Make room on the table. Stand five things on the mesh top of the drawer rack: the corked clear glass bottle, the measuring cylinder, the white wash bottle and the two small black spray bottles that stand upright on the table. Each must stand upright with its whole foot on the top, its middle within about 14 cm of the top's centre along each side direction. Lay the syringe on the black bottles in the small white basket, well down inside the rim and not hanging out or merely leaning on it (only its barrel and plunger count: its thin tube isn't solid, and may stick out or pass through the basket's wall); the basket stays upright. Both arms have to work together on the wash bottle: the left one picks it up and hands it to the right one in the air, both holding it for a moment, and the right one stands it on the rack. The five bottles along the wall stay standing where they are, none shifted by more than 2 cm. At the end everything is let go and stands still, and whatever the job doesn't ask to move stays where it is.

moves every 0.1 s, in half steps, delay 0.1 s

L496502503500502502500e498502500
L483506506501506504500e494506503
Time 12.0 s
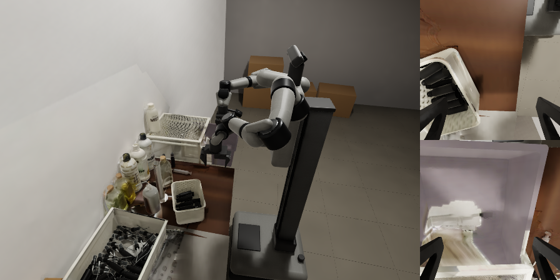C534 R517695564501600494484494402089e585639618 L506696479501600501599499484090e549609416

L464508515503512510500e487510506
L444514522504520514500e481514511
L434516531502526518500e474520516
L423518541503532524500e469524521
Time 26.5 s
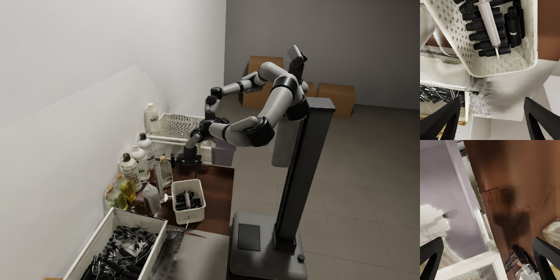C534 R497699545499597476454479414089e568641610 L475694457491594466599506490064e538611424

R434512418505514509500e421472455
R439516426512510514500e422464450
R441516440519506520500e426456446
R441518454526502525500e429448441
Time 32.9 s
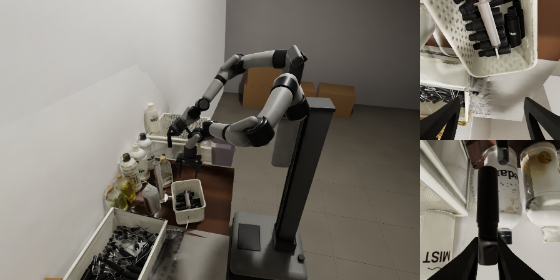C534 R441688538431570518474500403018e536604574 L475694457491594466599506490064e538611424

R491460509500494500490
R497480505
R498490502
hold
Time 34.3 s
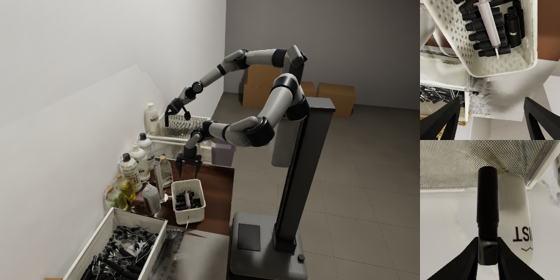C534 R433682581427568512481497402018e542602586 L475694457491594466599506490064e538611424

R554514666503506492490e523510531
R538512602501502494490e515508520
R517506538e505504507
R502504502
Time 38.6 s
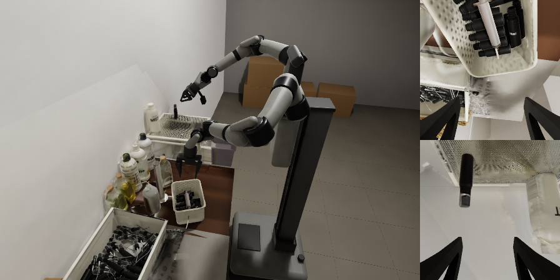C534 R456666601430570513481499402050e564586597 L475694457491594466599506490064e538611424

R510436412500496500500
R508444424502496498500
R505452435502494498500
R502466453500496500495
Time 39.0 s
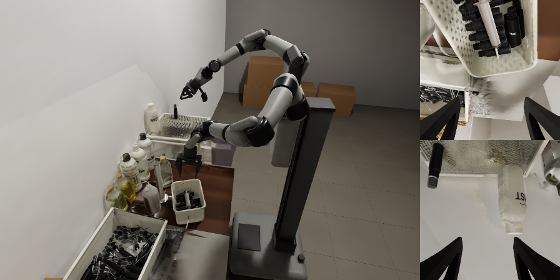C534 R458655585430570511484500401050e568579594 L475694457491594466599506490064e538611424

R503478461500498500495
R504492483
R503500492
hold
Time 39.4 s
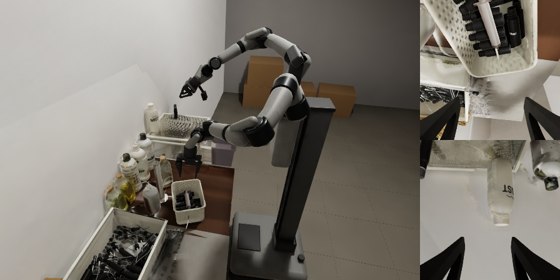C534 R458651579429570510486500401046e568577592 L475694457491594466599506490064e538611424

hold
R499506494502498498500e496502501
R496522482503496495500e484512502
R485544466505492495500e466526503
R483574450507488491500e450542505
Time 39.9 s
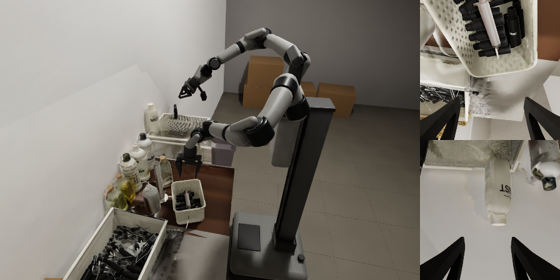C534 R456652576429570509488501401046e566579593 L475694457491594466599506490064e538611424

R481594434507484491500e438560507
R479604420505484491500e434576505
R480614414505486491500e432592503
R482618403503486494500e434608501
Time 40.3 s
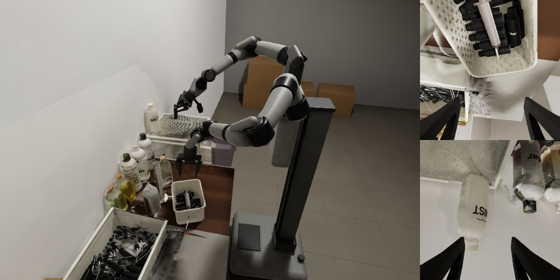C534 R451668562431573505498506400046e555591594 L475694457491594466599506490064e538611424

R484618403500488498500e443622496
R487616409496494499500e454630492
R490608415494498501500e466636487
R494600428494504501500e479636481
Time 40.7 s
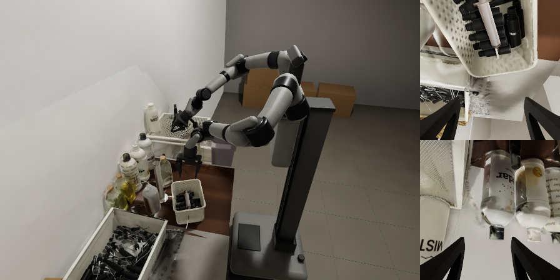C534 R446688544430572501505506400046e544614593 L475694457491594466599506490064e538611424

R498594444494510501500e493632477
R502588457494514499500e502622473
R504580471494516499500e512610472
R508572485494518499500e516594473
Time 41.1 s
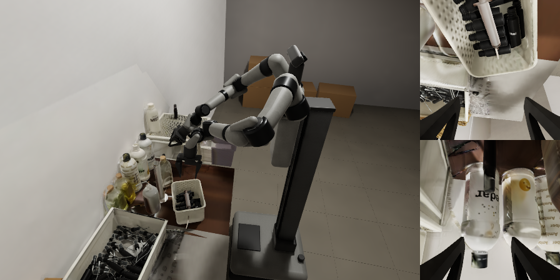C534 R443703534428570503497502400046e542639588 L475694457491594466599506490064e538611424

R511564494495516497500e519576477
R510548501497512496500e516556482
R506530503500508498500e510532488
R504514499e503512494
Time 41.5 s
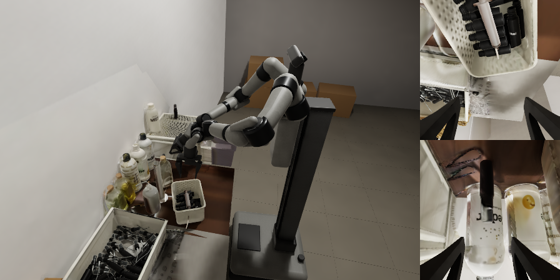C534 R445714533430571508488499401046e545653584 L475694457491594466599506490064e538611424

hold
hold
hold
hold
hold
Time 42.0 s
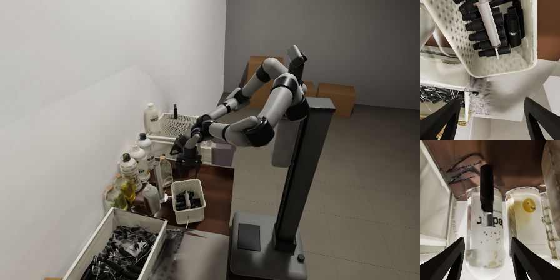C534 R445715532430571509487499401046e546654584 L475694457491594466599506490064e538611424

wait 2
R490504503e495500495
R471516508500502502500e487504478
R451530509e476506457
R444540502e470506444
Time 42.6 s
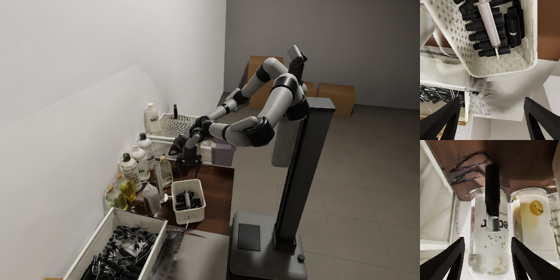C534 R441718535430570511485501401046e544654581 L475694457491594466599506490064e538611424

R454546492e469504438
R470540486e474500445
R484524484498496498500e483498464
R490506487e492498483
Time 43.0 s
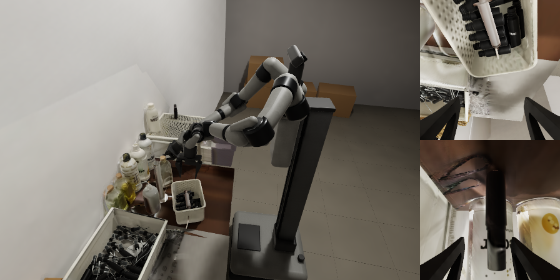C534 R433727536430571512485501401046e539655571 L475694457491594466599506490064e538611424

R495496491
R501500494
hold
hold
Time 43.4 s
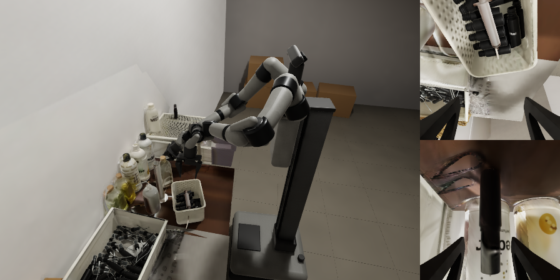C534 R432727535430570511485500401046e538655568 L475694457491594466599506490064e538611424

R501500496498496500460
R503500494496496501460
R502486500498498500469
R501472506500502500482e497478521
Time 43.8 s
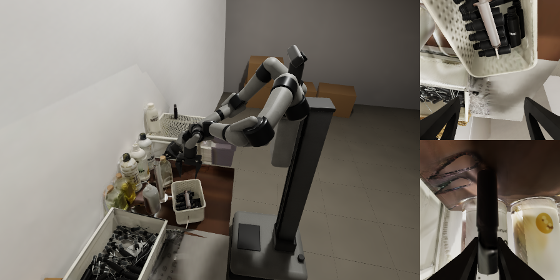C534 R432727534430570509486499401018e538655569 L475694457491594466599506490064e538611424

R505452509502508500482e500474530
R502430512502512502482
R510412517500512502490
R523408523500512500490
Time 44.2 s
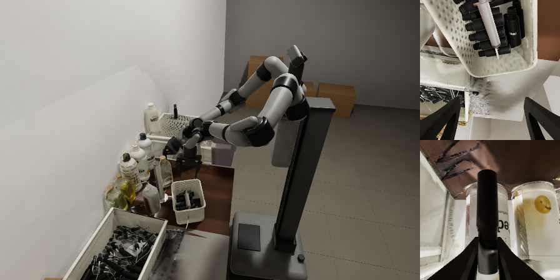C534 R434717535430571512482499402018e539651575 L475694457491594466599506490064e538611424

R533408534502514500490
R537412535502514500490
R541414535502514500490
R543414536502514500490
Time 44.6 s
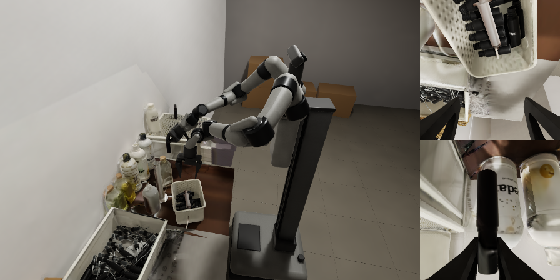C534 R440700538432571517474498403018e542647586 L475694457491594466599506490064e538611424

R537426533500514502490
R530436530500514502490
R523458523500512500490
R516470516500510500490
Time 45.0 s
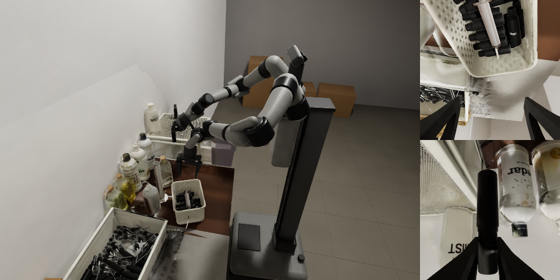C534 R448685544434571524465499406018e547641595 L475694457491594466599506490064e538611424

R508484511500506500490
R503492506
R501494504
R500494502
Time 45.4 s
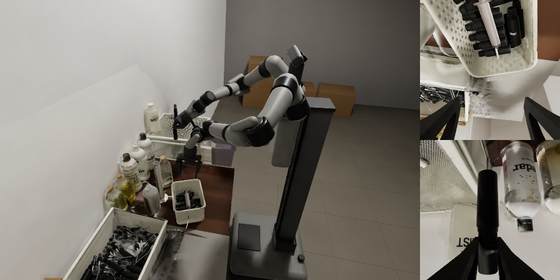C534 R450682545435571526463499407018e548640596 L475694457491594466599506490064e538611424

R500494502
hold
hold
hold
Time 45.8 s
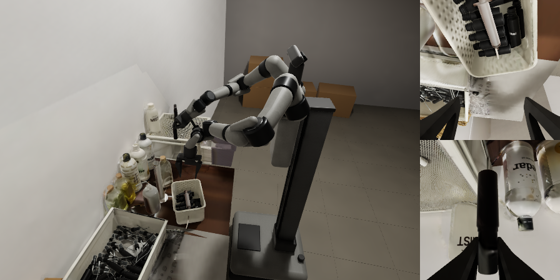C534 R450682546435571526462499407018e548639596 L475694457491594466599506490064e538611424

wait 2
R491502511e500500502
R471506540503500504490e501496504
R447512582505498505490e503490508
R435518626506500503490e504484514
R437516654e504480516
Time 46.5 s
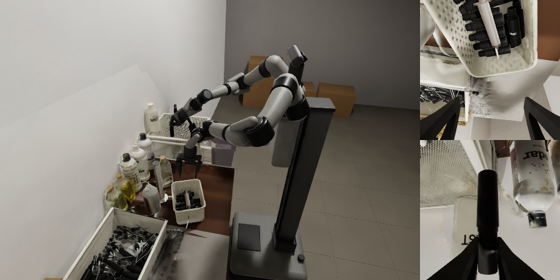C534 R443683556433569526463499407018e548638597 L475694457491594466599506490064e538611424

R448514665e506478515
R468516662502500498490e506480515
R486516645499502494490e506482511
R497514611497500494490e503486508
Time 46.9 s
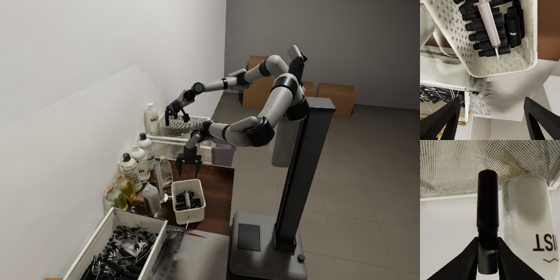C534 R433685589433569528461500408018e549634600 L475694457491594466599506490064e538611424

R501508566e503492506
R503506524e502498502
R502506500
R501506494
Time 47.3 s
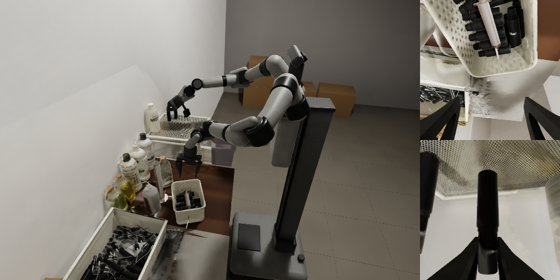C534 R433686602435570529460500408018e550632602 L475694457491594466599506490064e538611424

R501504494
R501506494
R501506494
R501504496
R501504496
hold
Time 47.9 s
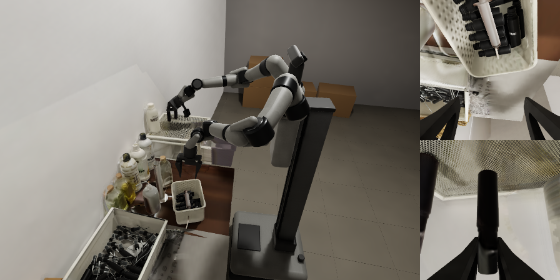C534 R433686602434570528461500408018e550632602 L475694457491594466599506490064e538611424

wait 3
R500504500
R500508500
R500512500
R500512502
R500512502
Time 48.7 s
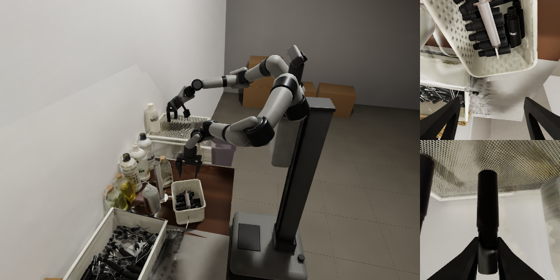C534 R433686601434570527462500408018e550633601 L475694457491594466599506490064e538611424

R501512506
R501514506
R501514504
R501514504
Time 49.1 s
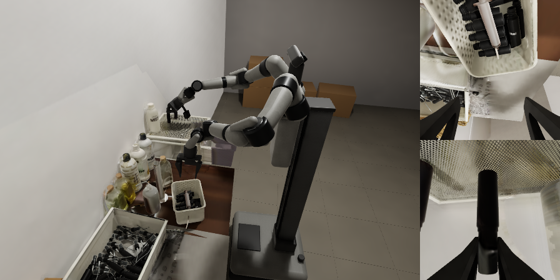C534 R433688601434570527462500408018e550634601 L475694457491594466599506490064e538611424

R501512504
R501508504
R501508506
R501506506
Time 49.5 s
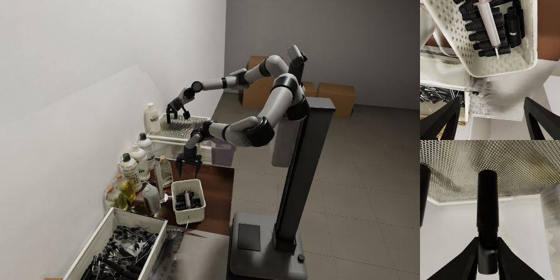C534 R432689601434570527462499408018e550634601 L475694457491594466599506490064e538611424

R500500500500500500490
hold
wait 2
R500500500500500500534
R500500500500500500534
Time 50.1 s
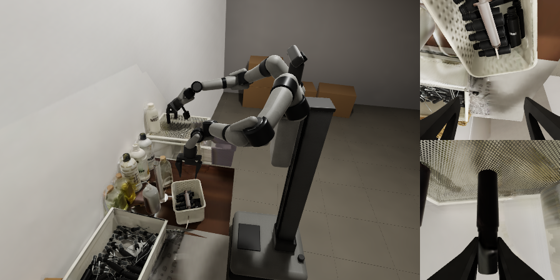C534 R432689601434570527462499408021e549634601 L475694457491594466599506490064e538611424

R500500500500500500528
R498498502500500500508
hold
hold
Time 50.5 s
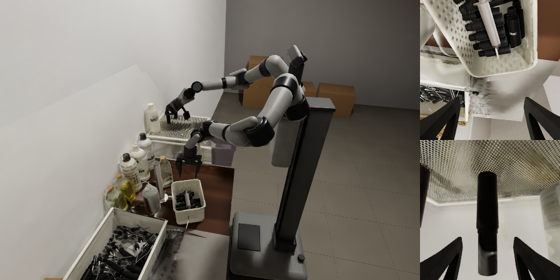C534 R432689601434570527462500407051e550634601 L475694457491594466599506490064e538611424

hold
R508492497
R515484494
R527472492
R534468495
